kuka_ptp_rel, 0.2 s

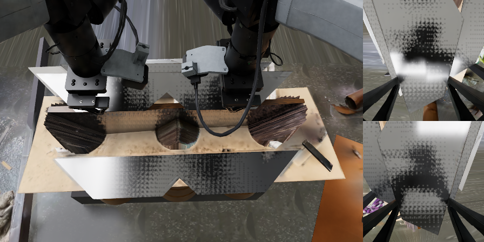R joints 30 118 107 -73 3 -61, 369 -108 130, 12 1 -99, 99 1 12, 91. L joints -25 113 101 -72 -3 66, 368 153 132, 12 2 -99, -99 0 -12, 92. Camera 58 6 547, 49 -2 -87, -3 -100 1

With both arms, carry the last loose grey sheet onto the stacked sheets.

R: PTP_REL {A1 -1.39, A2 6.09, A3 7.98, A4 -0.80, A5 0.32, A6 -1.33}
R: GRIP(70.2)
L: PTP_REL {A1 1.76, A2 5.56, A3 6.79, A4 -0.08, A5 -0.16, A6 1.92}
L: GRIP(69.8)
